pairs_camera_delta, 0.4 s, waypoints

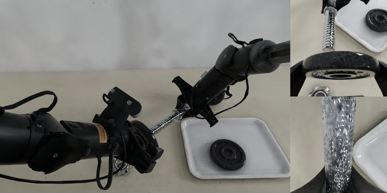R 109 50 596, -39 55 73, 60 76 -25, 22. L -8 96 438, 55 18 82, 69 46 -56, 94. Camera 487, -2 -75 -66

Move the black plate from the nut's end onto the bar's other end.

R: position x=-10 y=-6 z=+23 rotation rx=-3.3 ry=+14.0 rz=+4.9 grip=-22 | L: position x=+22 y=-7 z=-46 rotation rx=+4.0 ry=+7.2 rz=-0.3 grip=-19
